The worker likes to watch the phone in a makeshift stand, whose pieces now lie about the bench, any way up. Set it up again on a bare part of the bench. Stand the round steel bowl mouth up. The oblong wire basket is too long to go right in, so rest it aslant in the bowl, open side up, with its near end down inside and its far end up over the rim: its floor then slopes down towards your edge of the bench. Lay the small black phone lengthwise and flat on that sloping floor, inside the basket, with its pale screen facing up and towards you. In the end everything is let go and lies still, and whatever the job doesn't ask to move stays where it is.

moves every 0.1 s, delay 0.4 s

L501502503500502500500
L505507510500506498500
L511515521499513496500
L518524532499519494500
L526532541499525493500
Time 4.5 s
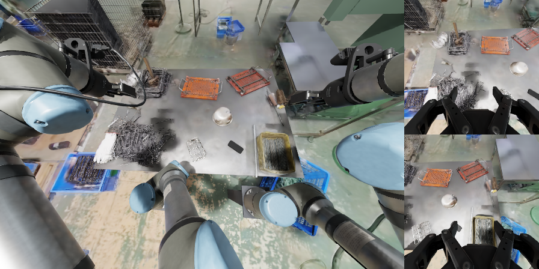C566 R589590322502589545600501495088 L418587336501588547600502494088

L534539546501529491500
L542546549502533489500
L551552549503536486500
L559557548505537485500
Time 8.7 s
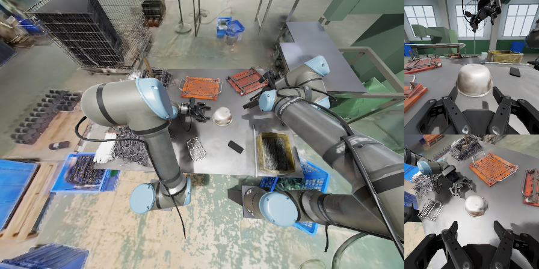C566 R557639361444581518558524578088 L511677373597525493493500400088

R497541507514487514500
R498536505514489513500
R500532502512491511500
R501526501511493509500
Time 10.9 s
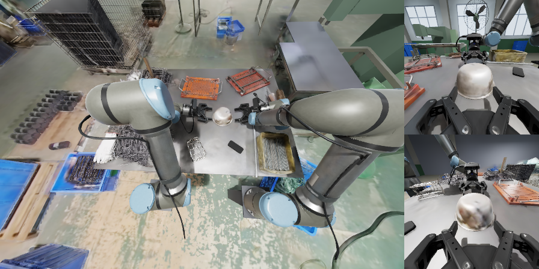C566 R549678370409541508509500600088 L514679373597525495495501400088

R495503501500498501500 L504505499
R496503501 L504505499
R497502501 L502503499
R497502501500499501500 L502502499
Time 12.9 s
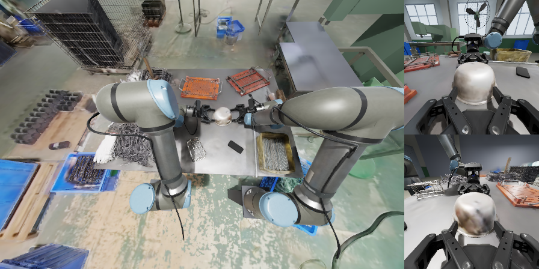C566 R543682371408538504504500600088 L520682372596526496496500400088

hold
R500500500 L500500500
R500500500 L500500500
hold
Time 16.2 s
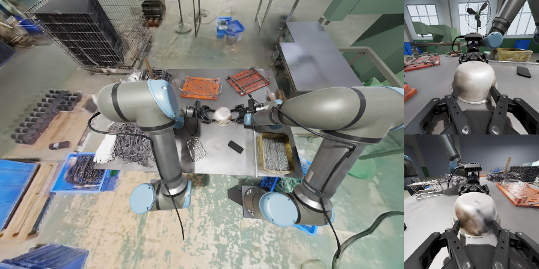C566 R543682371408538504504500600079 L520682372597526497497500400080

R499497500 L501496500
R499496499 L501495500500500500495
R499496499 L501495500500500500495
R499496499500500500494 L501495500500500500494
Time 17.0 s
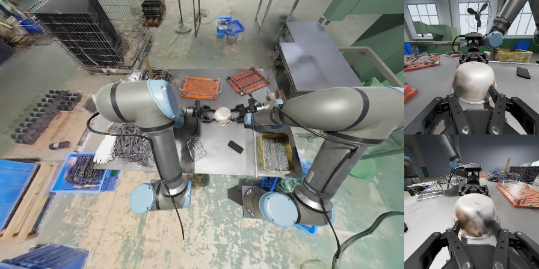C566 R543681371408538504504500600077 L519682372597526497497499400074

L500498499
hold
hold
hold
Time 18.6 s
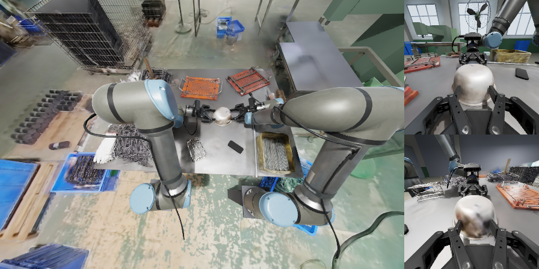C566 R543679371408538504504500600071 L519680371596526497497500400073

hold
hold
R501501499500500500510 L500500500500500500509
R500502499500500500510 L500501500500500500509
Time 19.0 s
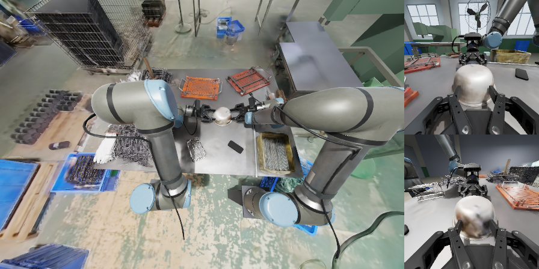C566 R543679371408538504504500600071 L519679371596526497497500400073

R500503500500500500510 L501502500500500500509
R500504500 L501502500
R500505499 L502503500
R500505499 L502503500
R500505499 L502503500
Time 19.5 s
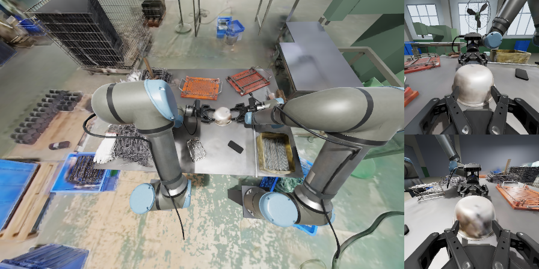C566 R543679371408538504504500600081 L519679371596526497497500400081

R500505500 L501503501
R500504500 L501502501
R499504500 L502502500
R499503499 L503502500
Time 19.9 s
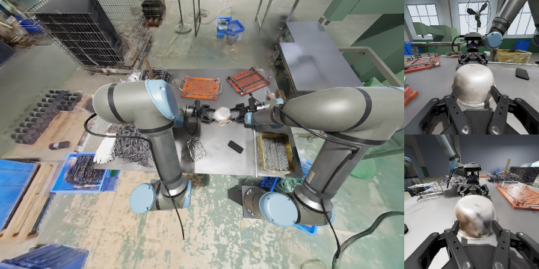C566 R543680371408538504504500600081 L519680371596526497497500400082

R498504499 L504502500
R499503499 L503502500
R498503500 L503501500
R498502500 L503501500
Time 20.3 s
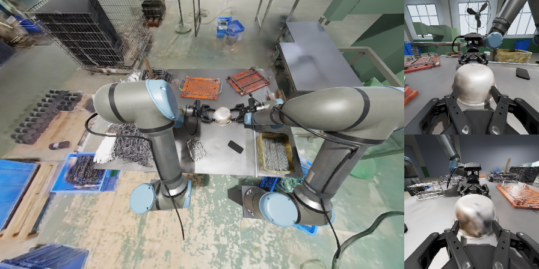C566 R543680371408538504504500600081 L520680372596526497497500400082

R497502500 L503500500
R498502499
R499502499
R499502499
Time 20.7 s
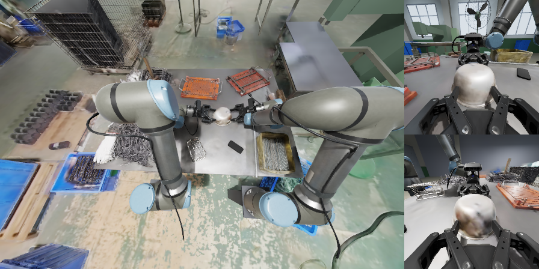C566 R542681371408538504504500600081 L521680372596526497497500400082

R499502499
R499502499
R499502499
R499502499
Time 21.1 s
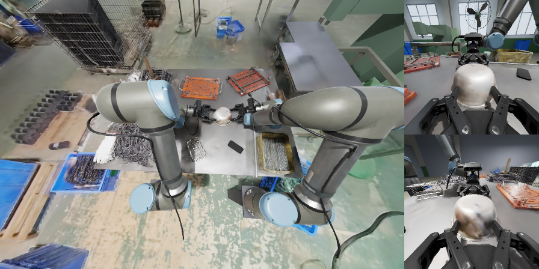C566 R542681371408538504504500600081 L521680372596526497497500400082

R499502499
R500502499
R500502499
R499502499
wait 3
R500501499 L502500499
R499501499 L502500499
R498501499
R498500499 L501499500
R498499499
R498499499 L501498499
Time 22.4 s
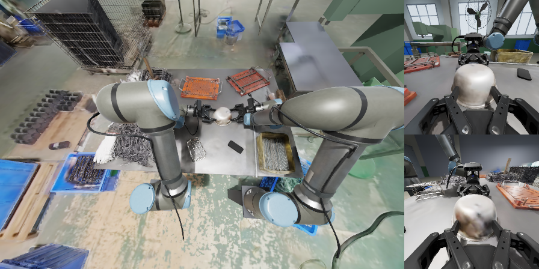C566 R542681371408538504504500600081 L521680372596526497497500400082

R498498499 L501497499
R498498499 L501498499
R498499500
hold
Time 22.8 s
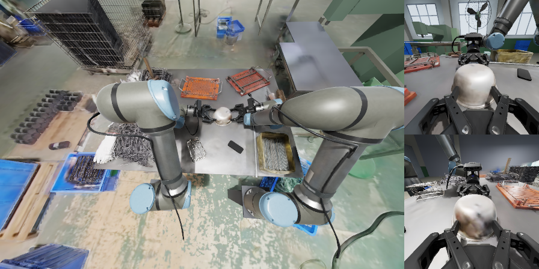C566 R542680371408538504505500600081 L521680372596526497497500400082

hold
hold
hold
hold
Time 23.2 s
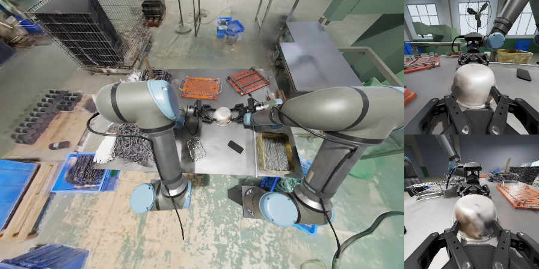C566 R542680371408538504505500600081 L521680372596526497497500400082

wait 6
L501499500
R498500499 L502499500
R498499500 L502499500
R498499499 L502499499
R497499499 L502499499
R497499499 L502498499
R497499500 L502498499
R497499500 L502498499
R497499499 L502498499
R497499499 L502498499
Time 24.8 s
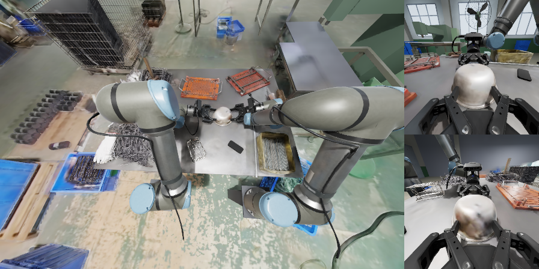C566 R542680371408538504505500600082 L521680372596526497497500400082

R497499499 L502498499
R497499499 L502498499
R497499499 L502498499
R497499499 L502498499
R497500499 L502499499
R497500499 L502499499
R497500499 L502499499
R497500499 L502499499
R497500499 L502499499
R497500499 L502499499
R497500499 L502499499
R497497499 L502496499
R497494499 L503493499
R497490499 L503489499
R496489499 L503488499
R495491499 L502489499
R494493499498501500500 L501492500499502500500
R493495498497502500500 L500494500497503500500
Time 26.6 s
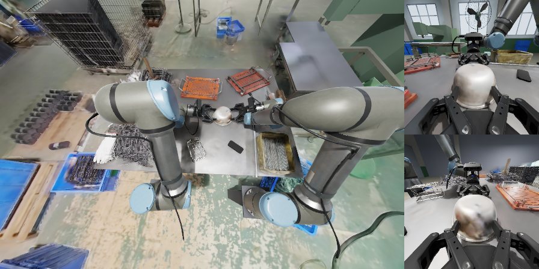C566 R542678371408538504505500600082 L521678372596526497497500400082

R491495498496503500500 L499495500497504500500
R491495497496503500500 L498495499497504499500
R490495498496503500500 L498496500497504500500
R492495497496503500500 L498495499496504500500
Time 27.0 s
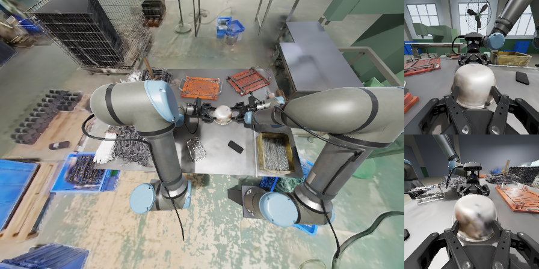C566 R542676371408539505506501600082 L521675372596526496496498400083

R491496498496503500500 L498496499496503500500
R491495496495503500500 L498495497495504499500
R491495496495503500500 L498495498495504500500
R491494496495503501500 L498495497495504500500
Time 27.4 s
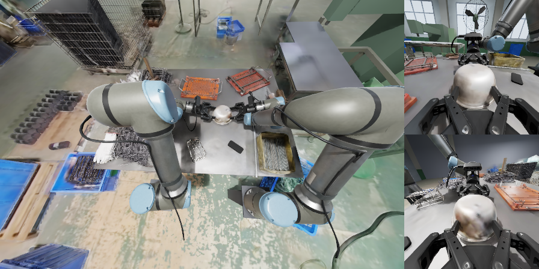C566 R540674370408540507510506599082 L520674372596526490491494401083

R490495496495503501500 L497497497495504500500
R491494495494503502500 L497496496494504499500
R490494495494504501500 L496497496493504499500
R491493494493504502500 L497496495492504499500
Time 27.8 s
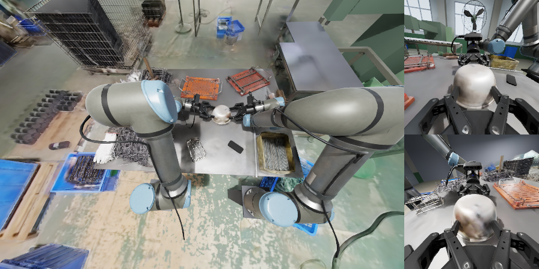C566 R538673369409540509515512598082 L518672372596525484487488402083

R489493495493504502500 L496496495492504499500
R490492494492504503500 L497495494490505499500
R489492494491505503500 L496495494490505499500
R491491493490505503500 L497495492489505500500
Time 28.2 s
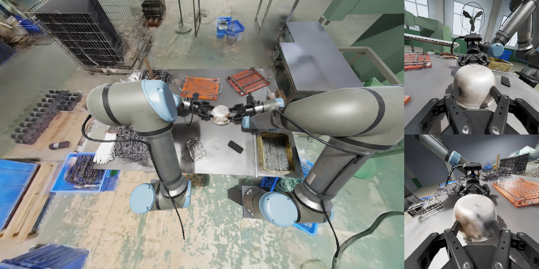C566 R536671367409540510519520596082 L516670371595523478482481403083

R490491494490505503500 L497494493489504500500
R492490493490504504500 L498494492487504500500
R491490495489505505500 L498493493487503499500
R500500500500500500500 L500500500500500500500
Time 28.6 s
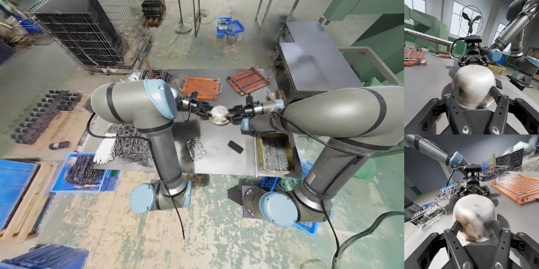C566 R534668365409539512525531592082 L514668370594518471477470407083

R500500500 L500500500
R507507502506497497500 L499505503507498500500
R502501499
hold
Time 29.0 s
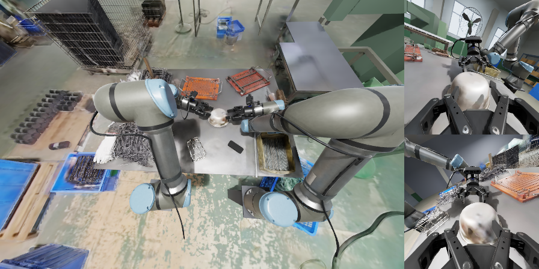C566 R532665363408537512528540587081 L513667369593514466474460412081

hold
hold
R502502501502499500500 L499502499501499501500
R503504501504497500500 L498505499503498501500
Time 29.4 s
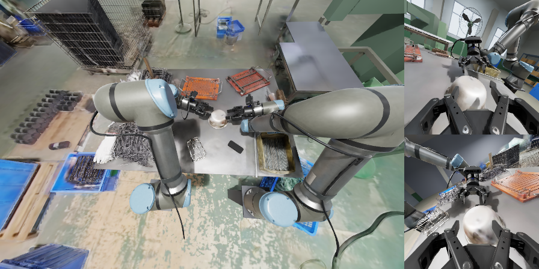C566 R533666363408538512527538589081 L513667369593515467475463411082

R504508502506495500500 L497507499506496501500
R504510502506495499500 L496507499507495501500
R504511502507494499500 L496507498508494501500
R504512502507494499500 L496508498508494502500
R504512502508493500500 L497508499508494501500
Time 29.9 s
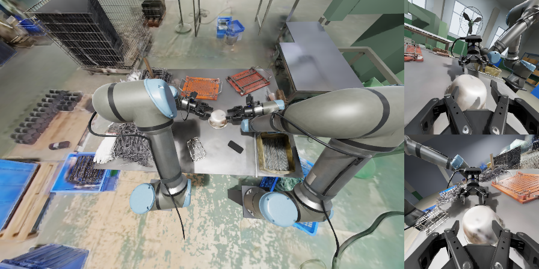C566 R533667363408537511525535590081 L512669369594517469476465410082

R503512502507494500500 L497508499508495502500
R502508502505496500500 L498505499505497501500
R501508502504497499500 L499504499505497501500
R501508502505496499500 L500504499505496500500
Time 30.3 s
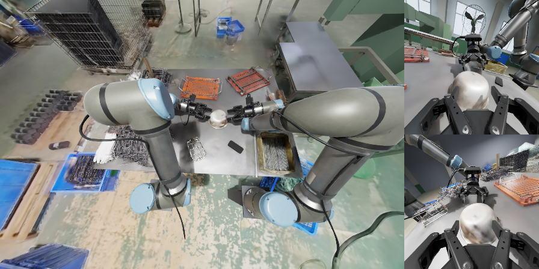C566 R534670364408537508518526595081 L511672368595521478484473405082

R501509501505496499500 L499505499505496501500
R500508501504496500500 L500505499505497501500
R500508501503497500500 L500504499504497501500
R500508502504496500500 L501504499505497501500
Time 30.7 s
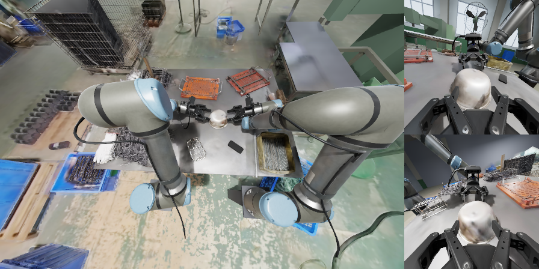C566 R535673365407537505513519597081 L510674367596524484488480403082

R500506501503497500500 L500503499503497501500
R500506501503497500500 L500503500504498500500
R499506501502498500500 L500503499503498500500
R499506502503498499500 L500502500503498500500
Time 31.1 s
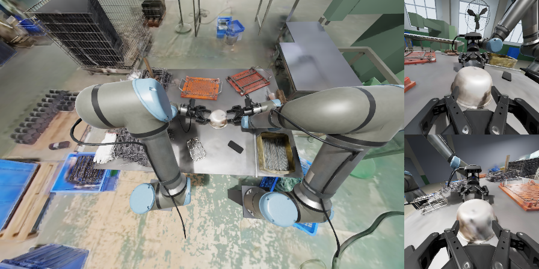C566 R535675365407537503508513599081 L511676367596526490493486401082

R499505501502498499500 L501503499502497501500
R499505501503498499500 L501503500502498501500
R499504500 L501503499
R499504500501498500500 L501502499502499500500
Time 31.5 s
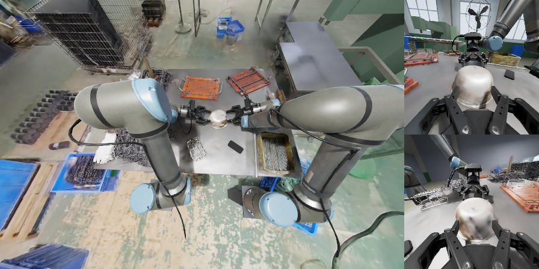C566 R535677366407537501505509599081 L511677367596527493496491401082

R499504500501498500500 L501502499
R499505501 L501503499502498500500
R499505501502499500500 L500503500
R499505501502498500500 L501503499502498500500
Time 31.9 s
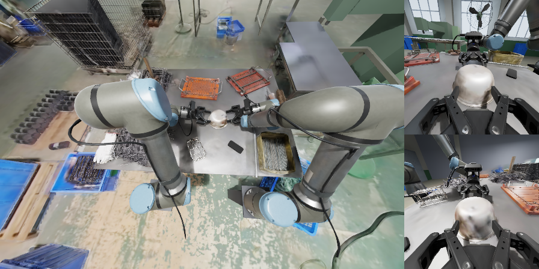C566 R535678366407538500503506600081 L511678367596528496498493400082

R499504500502498500500 L501502500
R499503500 L501502499502499500500
R499504500501499500500 L500502499
R499504500502498500500 L500503499502499501500
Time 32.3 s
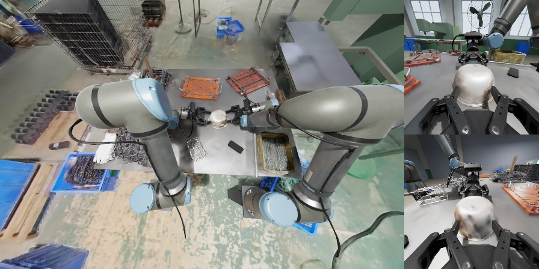C566 R535679366407538499501504600081 L511679366596528499500496400082

R499505501 L501503499
R499504501501498500500 L501503499502498501500
R499504500
R499502500
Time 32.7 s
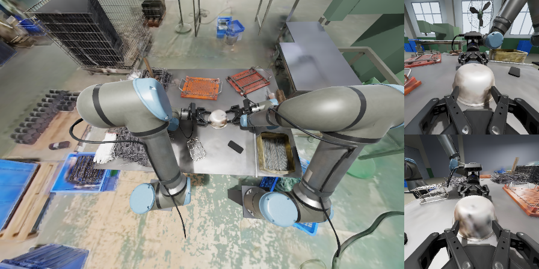C566 R534679366407538499499502600081 L511680366596528501501498400082

R499502499
R499502500
R500502500
R500502500
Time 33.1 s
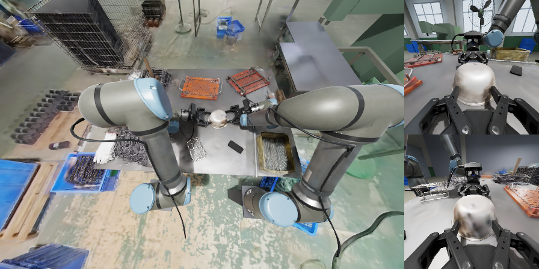C566 R534680367407538497497500600081 L511680366596529503503500400082

R500502499
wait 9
R499500500 L501500500
R498500500 L502500500
R497500500 L502500501
R497500500 L502499501
R498500500 L502499500
R498500500 L502499500
hold
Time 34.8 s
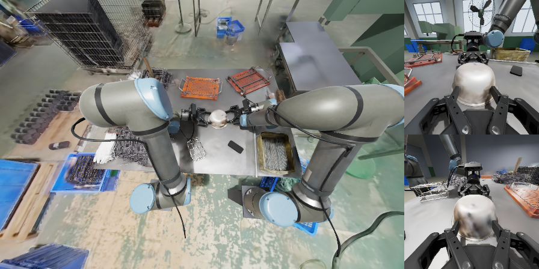C566 R534680366407538497497500600081 L512681366596529503503500400082

R498499500
R498498500 L501498500
R498497500 L501497499
R499495500500501500500 L502496501499501499500
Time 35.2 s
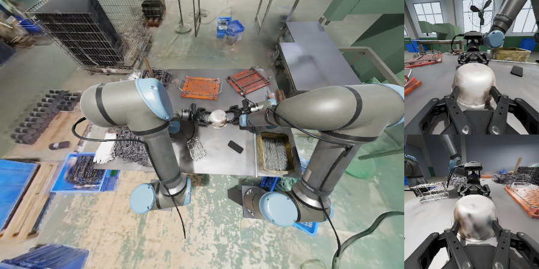C566 R533680367407538497497500600081 L512680366596529503503500400082

R500493501 L502494502
R502493503499502499500 L504494505499503498500
R503494504498502499500 L504495505499503498500
R504494504497503499500 L505496506499503498500
R503494503498503500500 L504497505498502499500
